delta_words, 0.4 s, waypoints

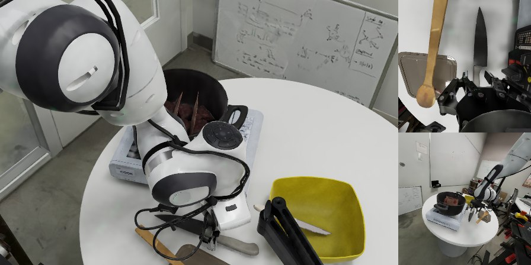R 40 921 524, 0 100 0, 43 0 90, 50. Camera 941, 0 74 67, 100 0 0

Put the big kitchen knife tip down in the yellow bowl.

R right 1 down 4 away 1 tipaway 0 close 40
